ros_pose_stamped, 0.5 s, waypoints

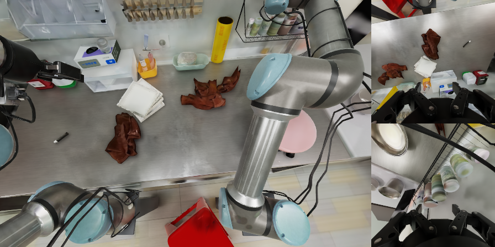R 905 -475 337, 41 -55 -73, 79 61 -2, 87. L 376 357 415, 47 -1 -88, 3 100 1, 87. Camera 77 10 746, 43 1 -90, 1 -100 0
right_pose: {position: {x: 0.9051, y: -0.4754, z: 0.3365}, orientation: {x: 0.404, y: 0.836, z: -0.173, w: 0.328}}
right_gripper: {position: 0.0872}
left_pose: {position: {x: 0.3757, y: 0.3567, z: 0.4154}, orientation: {x: 0.015, y: 0.970, z: 0.000, w: 0.243}}
left_gripper: {position: 0.0875}

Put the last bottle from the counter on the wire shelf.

right_pose: {position: {x: 0.8110, y: -0.4526, z: 0.3750}, orientation: {x: 0.172, y: 0.926, z: -0.063, w: 0.331}}
right_gripper: {position: 0.0874}
left_pose: {position: {x: 0.3755, y: 0.3565, z: 0.4156}, orientation: {x: 0.016, y: 0.970, z: 0.000, w: 0.243}}
left_gripper: {position: 0.0873}
